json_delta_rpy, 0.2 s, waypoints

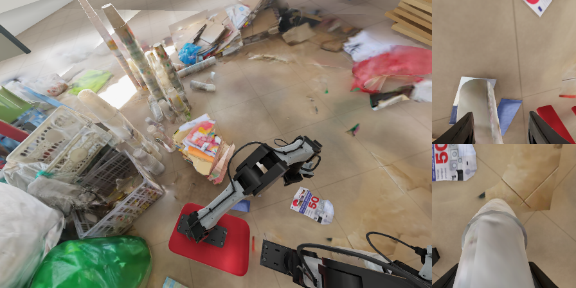R 63 -417 329, 26 -6 -96, -28 -96 -1, 48. L 308 -126 185, -24 8 -97, -89 -42 19, 43. Camera 35 -1 964, 43 28 -86, 29 -94 -16

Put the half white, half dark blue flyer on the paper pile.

{"right": {"position": {"x": 0.3, "y": 0.1, "z": -0.1}, "rotation": {"roll": 0.1, "pitch": -0.1, "yaw": 0.0}, "grip": 0.31}, "left": {"position": {"x": -15.1, "y": -40.0, "z": -10.7}, "rotation": {"roll": -2.3, "pitch": -2.0, "yaw": -5.9}, "grip": 0.43}}
